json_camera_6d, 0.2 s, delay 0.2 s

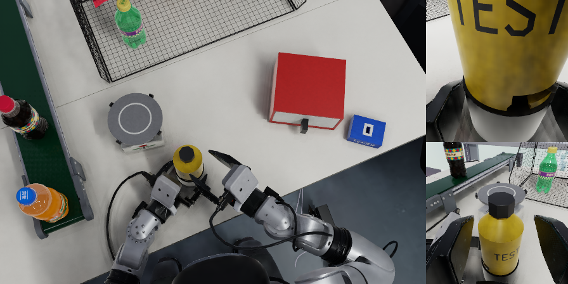R -17 45 806, -78 -56 28, 62 -75 23, 54. L -49 59 937, 56 -72 41, 82 54 -17, 67. Camera 941, 0 -29 -96
{"right": {"position": [-0.017, 0.045, 0.806], "rotation": [-0.084, -0.353, -0.932, 0.619, -0.752, 0.229], "gripper": 0.054}, "left": {"position": [-0.049, 0.059, 0.937], "rotation": [0.103, -0.431, -0.896, 0.825, 0.541, -0.165], "gripper": 0.067}}

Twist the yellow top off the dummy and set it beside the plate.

{"right": {"position": [-0.019, 0.046, 0.805], "rotation": [-0.080, -0.352, -0.933, 0.619, -0.751, 0.230], "gripper": 0.055}, "left": {"position": [-0.049, 0.059, 0.937], "rotation": [0.105, -0.427, -0.898, 0.824, 0.543, -0.162], "gripper": 0.021}}
